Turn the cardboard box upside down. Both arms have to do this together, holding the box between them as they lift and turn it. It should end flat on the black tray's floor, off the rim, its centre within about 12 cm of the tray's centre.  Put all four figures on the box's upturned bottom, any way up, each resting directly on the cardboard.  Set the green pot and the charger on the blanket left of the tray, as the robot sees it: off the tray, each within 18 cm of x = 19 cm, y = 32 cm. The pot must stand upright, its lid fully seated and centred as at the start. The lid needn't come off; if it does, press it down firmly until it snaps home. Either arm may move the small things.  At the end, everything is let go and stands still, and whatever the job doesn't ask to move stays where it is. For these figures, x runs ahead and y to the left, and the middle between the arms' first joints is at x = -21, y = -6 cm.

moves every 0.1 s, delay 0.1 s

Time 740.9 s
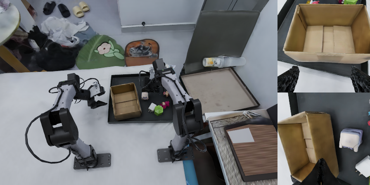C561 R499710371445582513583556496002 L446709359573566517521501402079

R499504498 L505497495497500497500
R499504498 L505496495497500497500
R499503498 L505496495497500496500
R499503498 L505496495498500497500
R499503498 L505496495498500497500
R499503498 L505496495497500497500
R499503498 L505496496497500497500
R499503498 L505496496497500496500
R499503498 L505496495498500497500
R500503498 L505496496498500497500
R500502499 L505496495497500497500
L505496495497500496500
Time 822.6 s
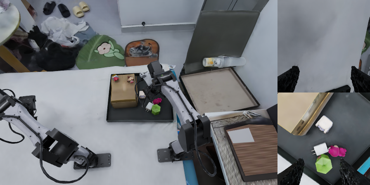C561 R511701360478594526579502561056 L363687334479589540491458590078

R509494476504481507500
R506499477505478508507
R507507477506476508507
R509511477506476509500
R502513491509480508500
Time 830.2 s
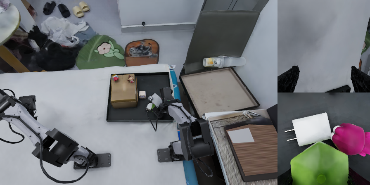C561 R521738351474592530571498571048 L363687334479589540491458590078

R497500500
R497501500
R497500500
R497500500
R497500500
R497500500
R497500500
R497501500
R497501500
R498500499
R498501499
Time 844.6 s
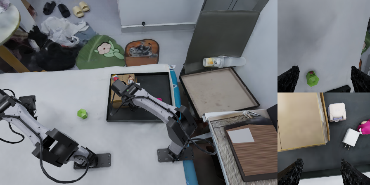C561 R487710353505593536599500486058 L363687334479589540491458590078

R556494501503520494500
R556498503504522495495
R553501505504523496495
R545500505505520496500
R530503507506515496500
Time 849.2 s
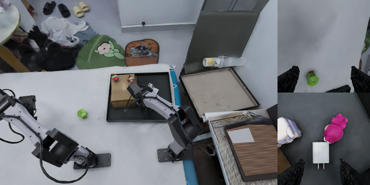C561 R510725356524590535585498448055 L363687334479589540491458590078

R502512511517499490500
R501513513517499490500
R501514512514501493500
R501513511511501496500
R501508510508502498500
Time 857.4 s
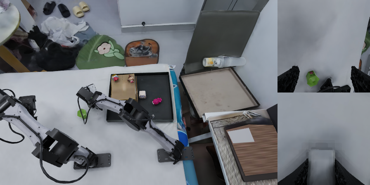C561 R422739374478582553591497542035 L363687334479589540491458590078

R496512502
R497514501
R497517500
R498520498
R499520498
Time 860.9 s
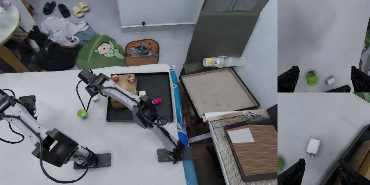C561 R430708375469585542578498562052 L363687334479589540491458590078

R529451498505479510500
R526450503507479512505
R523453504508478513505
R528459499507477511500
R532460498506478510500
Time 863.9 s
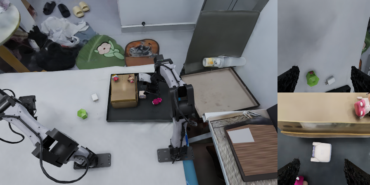C561 R502719377446584495496503600068 L363687334479589540491458590078

R492500499502498503500
R493500499502498503500
R493499500501498502500
R494498500501499503500
R494496499501499503500
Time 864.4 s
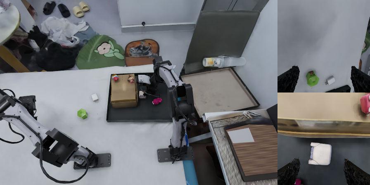C561 R502722377447585495495502600068 L363687334479589540491458590078

R494493499501499503500
R494491499501499504500
R494490499501499504500
R493490499501499504500
R493490498501499504500
R493490498501499504500
R493490498500499504500
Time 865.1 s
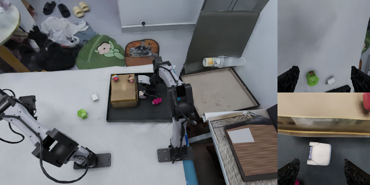C561 R502723377448585496495502600068 L363687334479589540491458590078

R494490498500499504500
R494489498500499504500
R494489498500499504500
R494489498500499504500
R494489498500499504500
R494489498500499504500
R494490498500499504500
R494490498500499504500
R494490498500499503500
R495491498500499503500
R495491499500499503500
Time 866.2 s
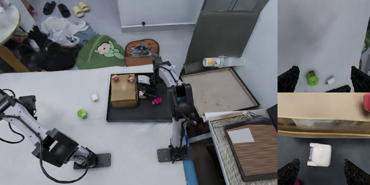C561 R501723377447585495495502600068 L363687334479589540491458590078

R496491499501499503500
R496491499501499503500
R496491499
R496491499
R496491499
R497491499
R498492499
R498493500
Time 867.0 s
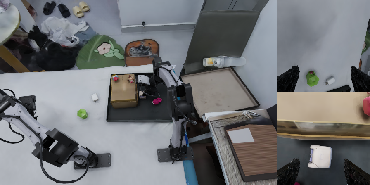C561 R501723377446584495494502600068 L363687334479589540491458590078

R499493500
R499493500
R497499500502502501506
R495504499502505501505
R494513499503508501505
R493518500504510502500
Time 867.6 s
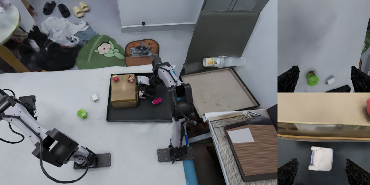C561 R500725376445583494495504600073 L363687334479589540491458590078

R494517505505509502500
R496514511507507502500
R497506513507505502500
R498506511506504501500
R499508508505503501500
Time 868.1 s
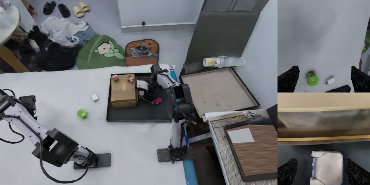C561 R498733374444583498501503600075 L363687334479589540491458590078

R499508505503503501500
R500509504502503501500
R499509505502502500500
R500509503502502500495
R500508502501502500495
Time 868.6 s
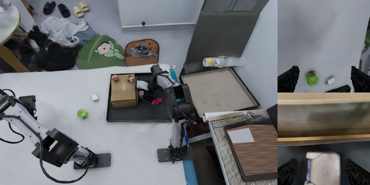C561 R498734376444583501502500600074 L363687334479589540491458590078

R500508501500502500492
R500506502500502500492
R500506501500502500492
R500506501500502500492
R500506502500502500492
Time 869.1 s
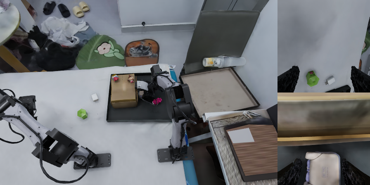C561 R498735376444583501502500600061 L363687334479589540491458590078

R500506501500502500492
R500506501500502500492
R500506501500502500492
R500506501500502500492
R500506501500502500492
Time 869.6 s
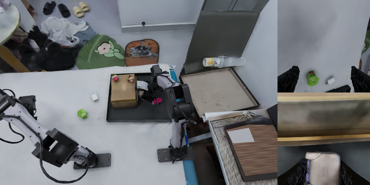C561 R498735376444583502502500600046 L363687334479589540491458590078

R500506501500502500492
R501505500499501500492
R501505500500501499495
R501505500500501499495
R501508500500501499506
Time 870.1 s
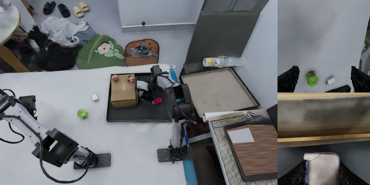C561 R498735376443582502504500600043 L363687334479589540491458590078

R501511499
R501513499
R502514499
R502514499
R503514499
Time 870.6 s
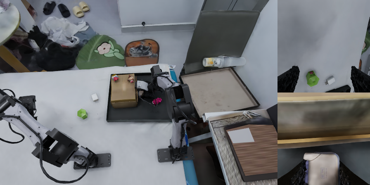C561 R497735376442581503504499600043 L363687334479589540491458590078

R503514499
R503514498499500497500
R504514498499500497500
R504514498499500497500
R504514498499500497500
R504514498499500497500
R505491495497500496500
R506467493496500495500
R506446493497500495500
R506429494499500496500
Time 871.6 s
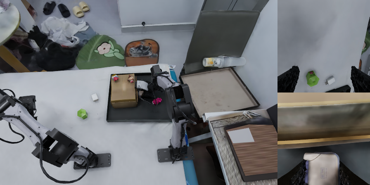C561 R497734375442582502504501600043 L363687334479589540491458590078

R506418492
R506416489
R504419486498501497500
R502423482497501497500
R487437479495502496500
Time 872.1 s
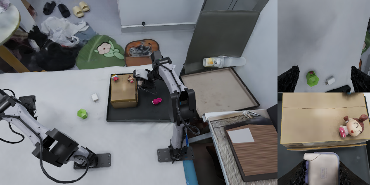C561 R497705378443582504504498600043 L363687334479589540491458590078

R473450477493503496500
R464466481494504496500
R464479489496505497500
R467490499498506497500
R479496504499507497500
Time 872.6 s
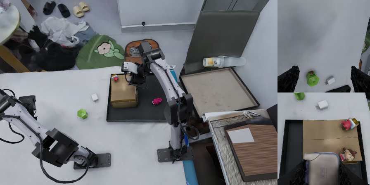C561 R482687373442581503503499600043 L363687334479589540491458590078

R475497505500507498500
R471496503501506498500
R462495504503506499500
R471495507504505499500
R477506508504506499500
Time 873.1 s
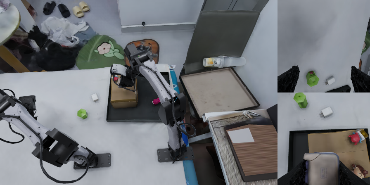C561 R468687369444583500506504600043 L363687334479589540491458590078

R480516510503506498500
R479524509503506498500
R485526507505504500500
R492525509507504502500
R499525513508504502500
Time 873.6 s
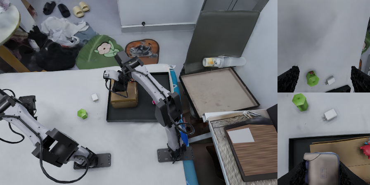C561 R461695366446584499508506599043 L363687334479589540491458590078

R499513517510504503500
R497501518512503504500
R497497518511502504500
R498497515509502503500
R500501513508502501500
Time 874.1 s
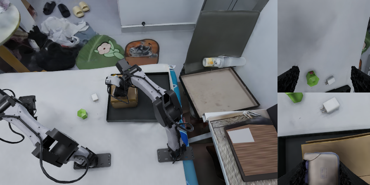C561 R460710367446584499510507599043 L363687334479589540491458590078

R502503511506502500500
R503506510505502499500
R503509510505502499500
R504512510505502498500
R505514510504502498500
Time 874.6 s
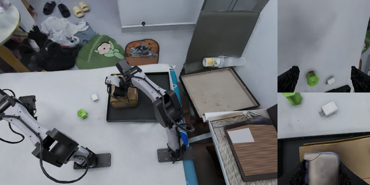C561 R459710367444583501510505599043 L363687334479589540491458590078

R505517510504502497500
R505517509503502496500
R506517509503503496500
R506517509502503496500
R506517509502503495500
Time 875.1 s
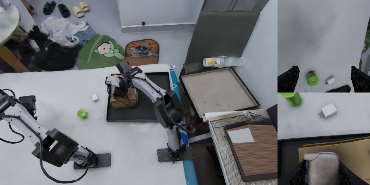C561 R459710368442582502509504599043 L363687334479589540491458590078

R506517509502502495500
R506517509502502495500
R506517509502502495500
R506517509502502495500
R506517509502502495500
R506505509502502495500
R506493509502502495500
R506493509502502495518
R506494508502502496518
R508479503502502496511
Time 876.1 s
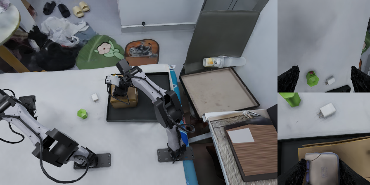C561 R459709368443582503510504599049 L363687334479589540491458590078

R511464499502502496500
R510457501502508497500
R509460501501514497500
R510470503501521497500
R510472506503525499500
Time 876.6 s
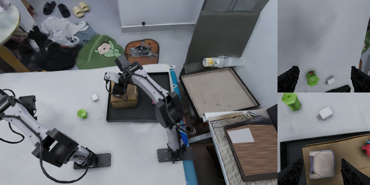C561 R460702368445583504514505599059 L363687334479589540491458590078

R514471508505528500500
R519473508505530501500
R522477510505531501500
R523479511505531501500
R525481512505531500500
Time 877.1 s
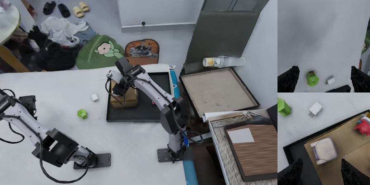C561 R465698366452586517546508589059 L363687334479589540491458590078

R526482512505531500500
R528482511505531500500
R530482510506531500500
R532482510506531500500
R535483509505532500500
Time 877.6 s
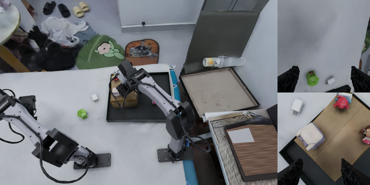C561 R473698366461588527570509571059 L363687334479589540491458590078

R538485509505532499500
R542487507504533497500
R545488505503533496500
R548489503501533495500
R551490501501534495500
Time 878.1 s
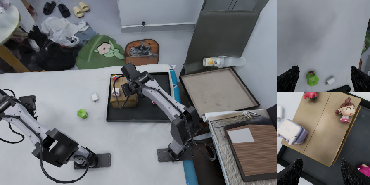C561 R483697365475590536591509541059 L363687334479589540491458590078

R554491501501534494500
R553491500501534494506
R551490500502533494506
R550491499502533494500
R549492499503533494500
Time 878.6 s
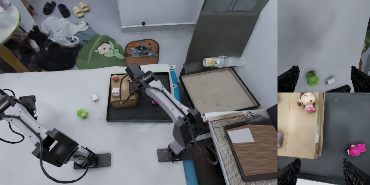C561 R494698365490592538599506510065 L363687334479589540491458590078

R549493498502533494500
R549494498502532494500
R549499498501532492500
R548505498500532491500
R547508497499532491506
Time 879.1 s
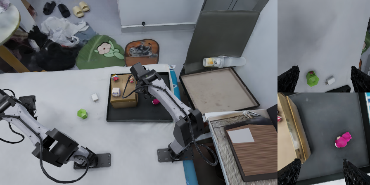C561 R507699364507593535596504471065 L363687334479589540491458590078

R546510497499532491506
R544513497499531490500
R542516496498531490500
R539520496498531490500
R537523497498532490500
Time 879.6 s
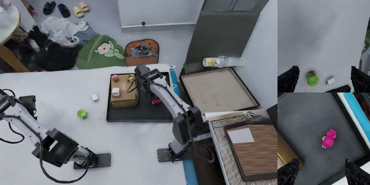C561 R517704363520594527580500440070 L363687334479589540491458590078

R528525500500524491500
R520524504503516492500
R514520507505509493500
R510515513507506494500
R509511515508504495500
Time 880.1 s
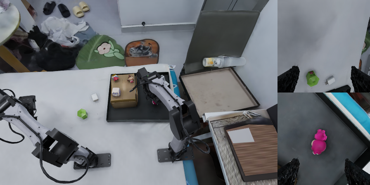C561 R521715362527595518565496424070 L363687334479589540491458590078

R510506513507503494500
R511504510506502494500
R511503509505502493500
R511505507504501493500
R511506506503501493500
